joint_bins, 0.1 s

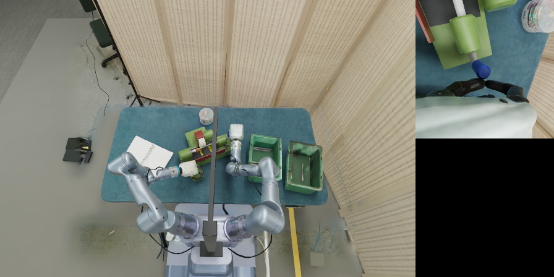R joints 70 -101 22 -71 -15 75 -54, 572 -118 163, 34 6 -94, 92 19 34, 0, tips 2 108 95, -19 116 128, -26 79 87, -42 75 79, -59 69 78. L joints -60 -68 14 -100 92 45 25, 321 133 96, 5 6 -100, 16 -99 -5, 17, tips 1 94 113, 21 114 143, 30 69 105, 44 68 91, 58 62 77. Camera -152 -7 1407, 48 3 -88, 3 -100 -2

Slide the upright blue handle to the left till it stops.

128 128 128 128 128 128 128 0 128 128 128 128 128 128 128 128 128 128 128 128 128 128 128 127 128 129 131 130 129 124 0 128 128 128 128 128 128 128 128 128 128 128 128 128 128 128
